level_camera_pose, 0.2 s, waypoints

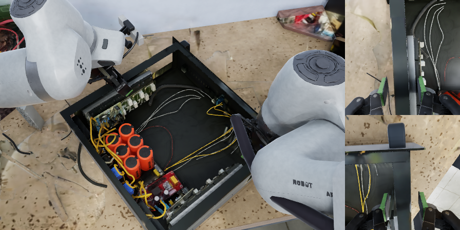R 186 665 250, 0 100 0, 62 0 -78, 54. L -130 665 463, 27 94 21, 62 0 -78, 53. Camera 771, 0 87 49, 100 0 0
R547666313500600500562500422054 L468666366527594521562500422053

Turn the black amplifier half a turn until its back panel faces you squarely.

R546667311500600500563500422054 L467666366526594520562499422054
